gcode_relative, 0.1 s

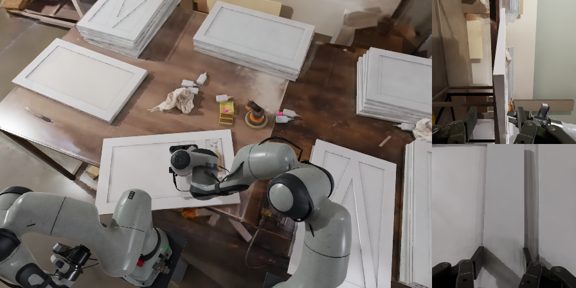R 356 289 30, 25 14 -96, 45 -89 -1, 53. L -3 542 7, 100 -10 0, 0 0 100, 56. Camera -43 -15 1203, 44 17 -88, 36 -93 0

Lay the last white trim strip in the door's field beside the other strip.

T1 G91 G1 X0.0 Y0.0 Z0.0 A0.0 B0.0 C0.0 S33.4
T2 G91 G1 X0.0 Y0.0 Z0.0 A0.0 B0.0 C0.0 S54.9
